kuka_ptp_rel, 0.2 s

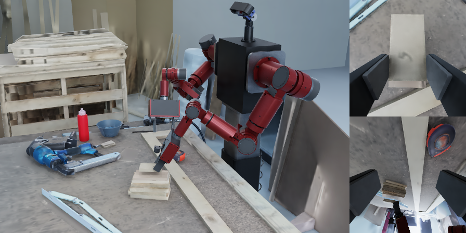R joints 152 -115 42 62 38 -93 -20, 425 -22 171, 15 37 -92, -98 14 -10, 78. L joints -113 -101 117 -97 2 93 -6, 547 266 140, 47 -20 -86, -39 -92 0, 48. Camera 990 1675 893, -32 -88 -34, -94 34 0

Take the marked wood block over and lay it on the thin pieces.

L: PTP_REL {A1 -0.20, A2 -0.02, A3 0.25, A4 0.24, A5 0.17, A6 0.18, A7 -0.24}
L: GRIP(40.8)
